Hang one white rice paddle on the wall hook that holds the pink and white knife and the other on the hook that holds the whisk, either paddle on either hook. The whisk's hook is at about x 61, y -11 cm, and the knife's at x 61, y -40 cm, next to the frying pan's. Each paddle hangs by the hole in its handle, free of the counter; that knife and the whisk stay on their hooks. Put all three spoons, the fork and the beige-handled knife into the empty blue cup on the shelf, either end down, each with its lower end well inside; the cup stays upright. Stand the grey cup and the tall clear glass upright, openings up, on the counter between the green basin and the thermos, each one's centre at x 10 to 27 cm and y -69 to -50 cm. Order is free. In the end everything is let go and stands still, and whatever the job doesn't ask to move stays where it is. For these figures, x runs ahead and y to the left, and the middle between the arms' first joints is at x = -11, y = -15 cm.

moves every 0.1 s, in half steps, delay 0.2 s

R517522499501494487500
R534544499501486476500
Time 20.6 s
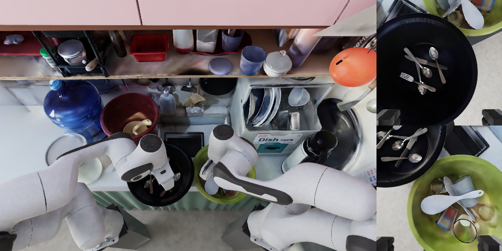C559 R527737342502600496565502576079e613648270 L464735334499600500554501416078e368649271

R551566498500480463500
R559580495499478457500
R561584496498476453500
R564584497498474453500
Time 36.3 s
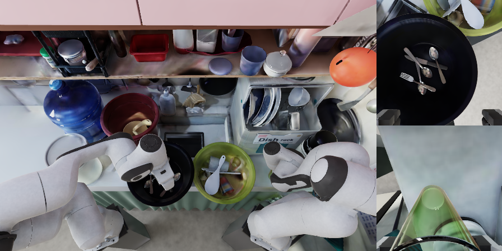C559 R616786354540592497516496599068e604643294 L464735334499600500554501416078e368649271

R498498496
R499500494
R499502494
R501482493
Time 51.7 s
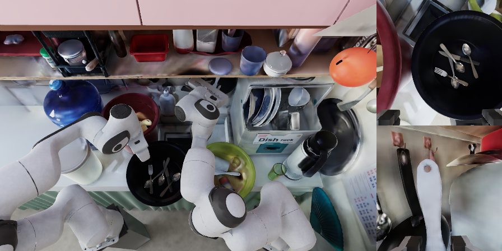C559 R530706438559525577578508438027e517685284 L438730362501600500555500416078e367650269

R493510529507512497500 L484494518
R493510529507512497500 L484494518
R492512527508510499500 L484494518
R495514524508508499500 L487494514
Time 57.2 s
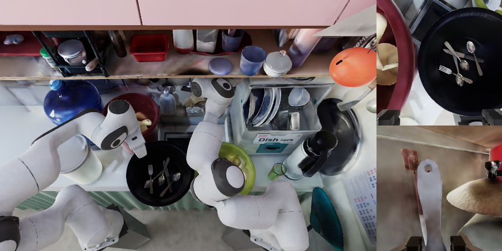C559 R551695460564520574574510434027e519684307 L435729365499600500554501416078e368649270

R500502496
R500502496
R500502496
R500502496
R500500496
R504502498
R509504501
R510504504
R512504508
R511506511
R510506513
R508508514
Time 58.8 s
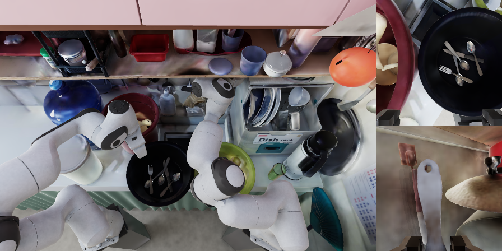C559 R552697461564520574574510433027e519685308 L435729365499600500554501416078e368649270

R504504516
R504502516
R505502513
R505502513
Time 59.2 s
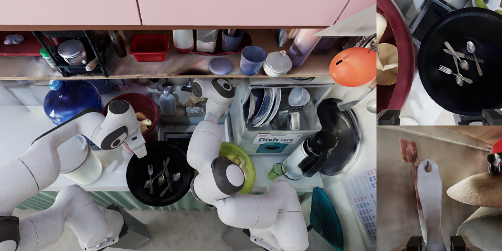C559 R552698461564521574574509434027e519685309 L435729365499600500554501416078e368649270

R505502513
R505500513
R504500509
R504500505
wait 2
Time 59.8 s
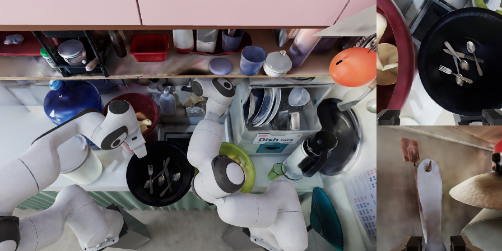C559 R553697463564520575574510434027e520685310 L435729365499600500554501416078e368649270

hold
hold
hold
hold
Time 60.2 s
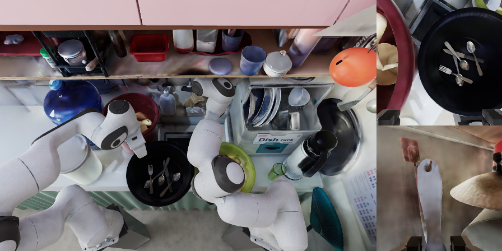C559 R553697463564520575574510434027e520685310 L435729365499600500554501416078e368649270

hold
hold
hold
hold
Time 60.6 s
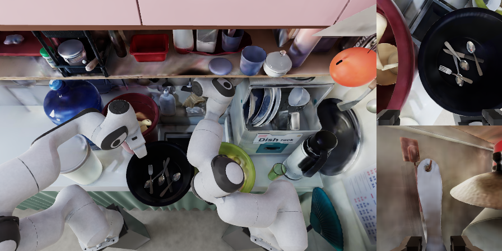C559 R553698463564520575574510434027e519685310 L435729365499600500554501416078e368649270

hold
hold
R503500497498500501514
R503500497498500501513
R501500497498500501511
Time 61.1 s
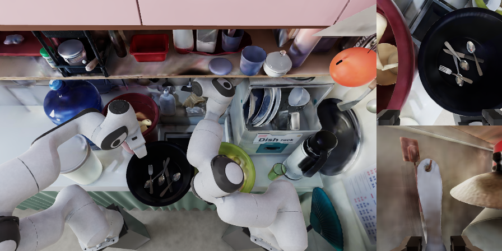C559 R553698463564519574574510434028e519686311 L435729365499600500554501416078e368649270

R494496501
R487494501
R487494501
R487494501
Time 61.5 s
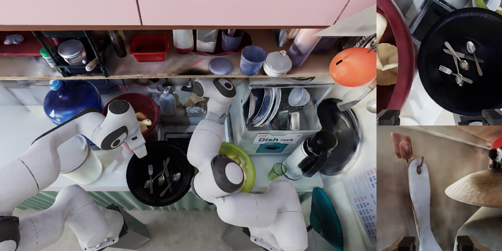C559 R554699463565520574573510433039e519686310 L435729365499600500554501416078e368649270

R489494500
R485494489
R480492478
R464498457
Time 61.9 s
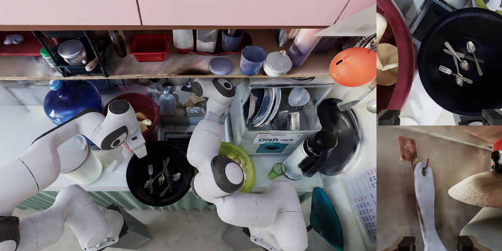C559 R553698463564520574574511434039e519686309 L435729365499600500554501416078e368649270

R454506437
R463510439
R461520429
R464524426
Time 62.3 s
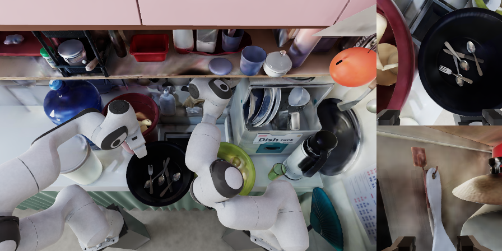C559 R545697458562520576576511435039e518685304 L435729365499600500554501416078e368649270

R464530420
R477524436
R480520428496500500500
R486518421492494501500
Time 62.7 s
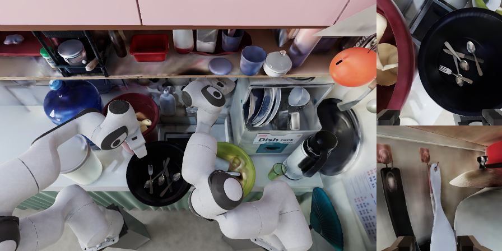C559 R538700449561522576576510436039e517685295 L435729365499600500554501416078e368649270

R488518410486490504500
R489518398478480505500
R493520392471472508500
R502520412469474509500
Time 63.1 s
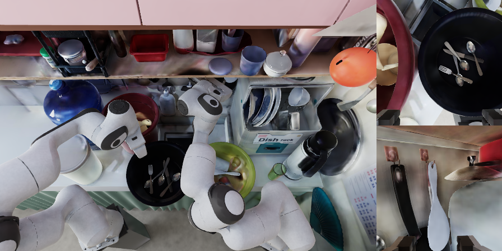C559 R534700438559523578578508438039e519683283 L435729365499600500554501416078e368649270

R509524414463470511500
R511526413459464511500e612392431
R509528435467470510500
R509532440467472510500 L530506498499506503500
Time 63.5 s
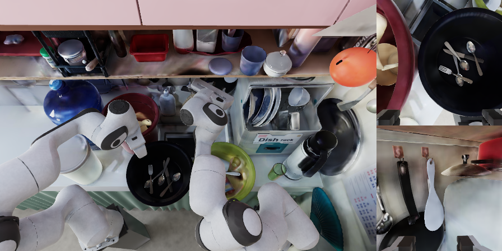C559 R533699424548534581585504448039e527674270 L435729365499600500554501416078e368649270

R508534442469472509500 L558512493499514507500
R507530439468470507500 L585518490499520509500
R506526452475476506500 L571514494498516510500
R508528451473476507500 L577514498498516510500
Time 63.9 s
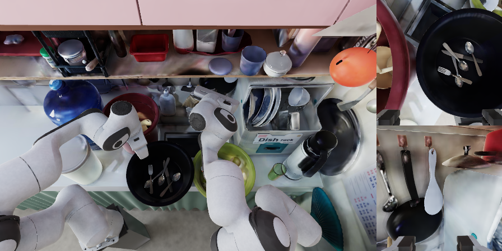C559 R534699416537545581591501458039e538665263 L440730364497600501549502413078e370648272

R513530449473476507500 L580512503496516510500
R519530442470474506500 L592512502496518510500
R514528455475478506500 L573508504497514508500
R519532453474478505500 L578510504496516510500
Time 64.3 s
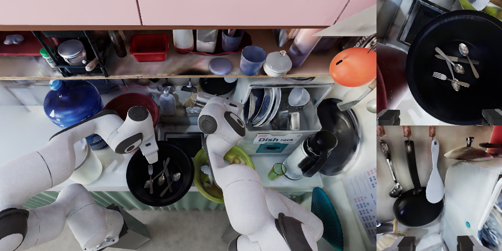C559 R536699408528554579594500467039e550659258 L451733362493600502541504409078e375645278

R526532448471478504500 L582512504496516510500
R535532439467476503500 L594514501496520510500
R527528452472482501500 L576510505495516509500
R535530450472482501500 L582514504495516509500
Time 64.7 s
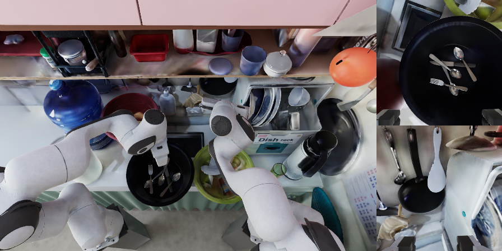C559 R540701402518563576597500477039e563655254 L461735360489599503533506406078e383643284

R544532449470482500500 L585514505496518510500
R557532441468480501500 L595516503496520510500
R545526453474484500500 L576512505495516509500
R555524451476486499500 L580516503496518510495
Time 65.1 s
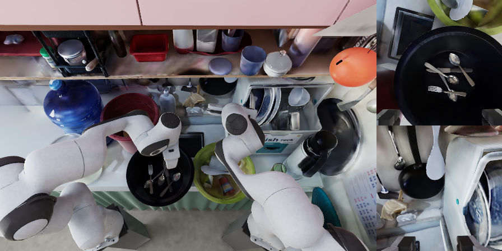C559 R545702397512571570599500483039e573653251 L471737359485599503525507404078e390642289

R563524449475486498500 L582520504494518511495
R578524443471484497500 L592522502495522513500
R560520453478486499500 L573518504494518511500
R562520452478486499500 L576522505494520511493
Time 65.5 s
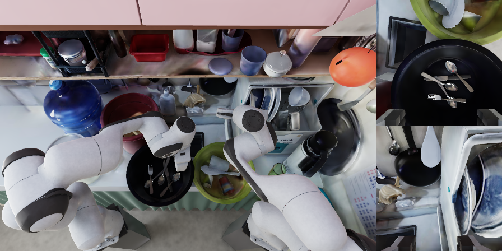C559 R555705391506580560600500490039e583654247 L483740358482598505516508402072e401642294

R564522451478486499500 L577524507495520513493
R576524448473486498500 L585526505495524515495
R558520458480488498500 L568520506495520513507
R560520457478488500500 L570524507495520515488
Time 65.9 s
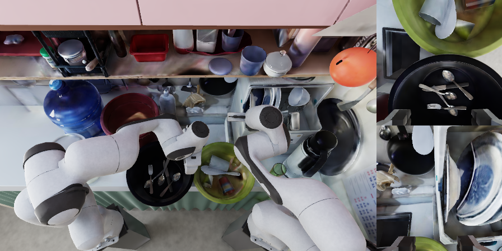C559 R566706386503586552600499495039e589656244 L494744356479598506508508401064e410643298

R563522454478486499500 L574530510495522515487
R574524449474484500500 L583534511496524517495
R556518459480488500500 L566526511497518514508
R561518459478488500500 L569532510497518514484
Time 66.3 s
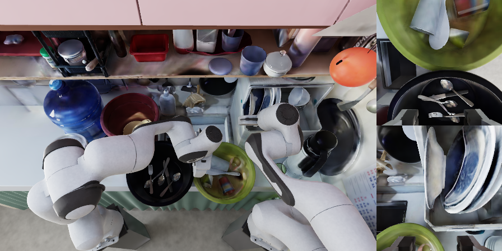C559 R576708381500590543600499500039e593658241 L505748355476597507500507400051e420646302

R566518457478486499500e524514485 L571536509498520516484
R580520453473484498500e523512488 L580540509498522516495
R565514464479488496500 L563530510497518514509
R540508477487492495500 L567538510499518513485
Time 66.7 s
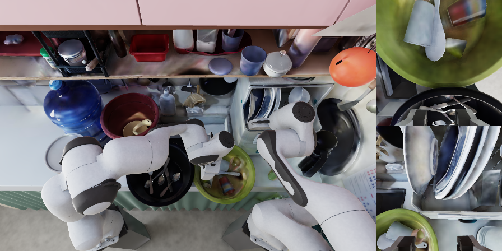C559 R586710376496594533600502505039e596660239 L514753353473596509492507401036e429650305

R519502488492496492500 L568544512500520515485
R509500492494496492500 L570548512502520514500
R508500492494496492500 L557540513501516513508
R508500492494498492500 L540546513503512512500
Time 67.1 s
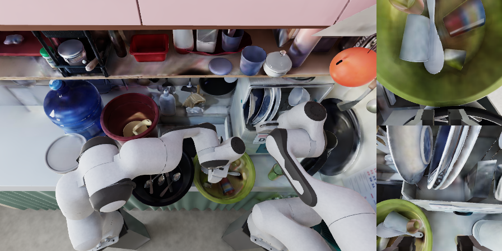C559 R590711374494595530600504508039e597661238 L523759352471595512484507401021e438655308

R507500495497498493500 L523544518506508508500
L513542521508506508500
L510536519509504505500
L511532517508502503500
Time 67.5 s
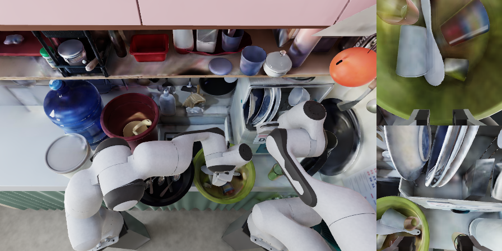C559 R591711373497596528600501509039e597661238 L528766352468594515479508402021e444660309

L511526517508500503500
L510524518507500501500
L510522518509500501500
L508522518509502501500
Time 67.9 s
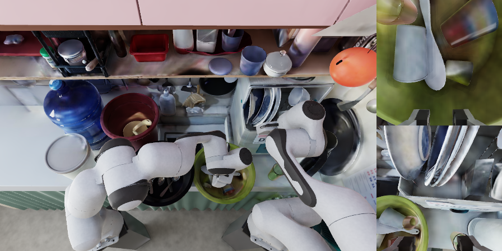C559 R591711373498596528600500509039e597661238 L528770352468593517479511403021e447662309

L505522517507502501500
L504516516505500502500
L503510516
L501506517
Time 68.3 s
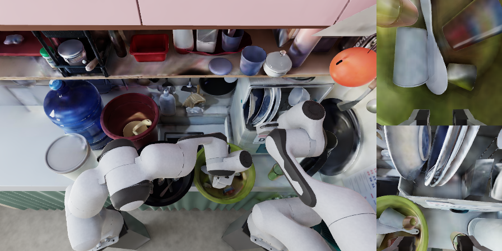C559 R591711373498596528600500509039e597661238 L529773352468593520478513403021e448663309

L502502519
L503502518
L504502516
L504502509
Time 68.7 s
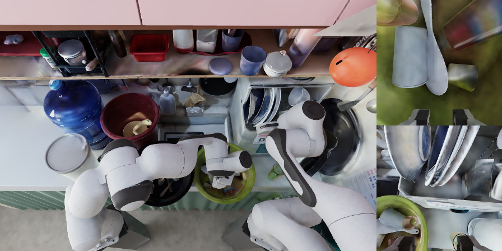C559 R591711373498596528600500509039e597661238 L529773353468593520479514403021e448663310

L504502505
hold
hold
hold
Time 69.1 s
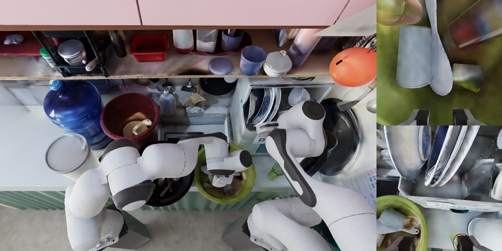C559 R591711373498596528600500509039e597661238 L530774354468592521479515403021e449664310

hold
hold
L496498500
L496498500
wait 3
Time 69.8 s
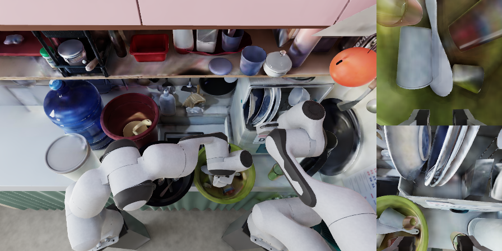C559 R591711373498596528600500509039e597661238 L530774354467592521479515403021e449664310

hold
L506524498502500490500
L514550496507498482500
L519576494510496472500
L516594491510494467500
L515600489508492468500
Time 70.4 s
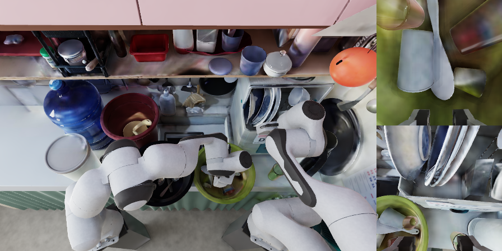C559 R591711373498596528600500509039e597661238 L532777354473593523480518404021e450665310

L513592490508492468500
L509566492507494475500
L507556495505496481500
L505546496504496483500
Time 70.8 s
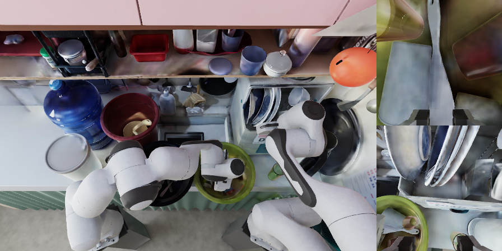C559 R591711373498596528600500509039e597661238 L534791354485595527486525404021e453668311

L504536498503498486500
L500534500502498488500
L498532501501498493500
L496526502499500494500
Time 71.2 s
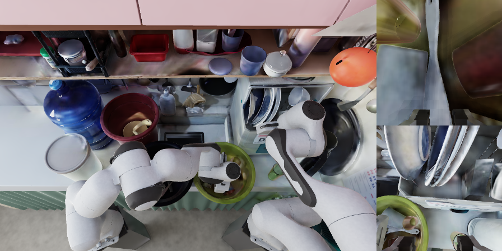C559 R591711373498596528600500509039e597661238 L535796354490595529489527404021e456671311

L498524501
L498524501
L500522500
L501522502
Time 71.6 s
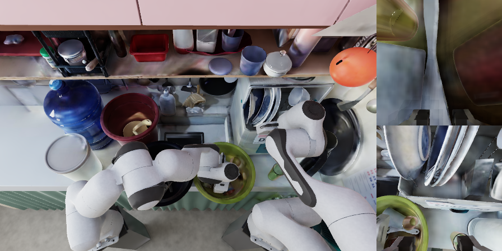C559 R591711373498596528600500509039e597661238 L535799354490595529489527405021e457673312

L501524502
L501520502
L503516501
L504510500
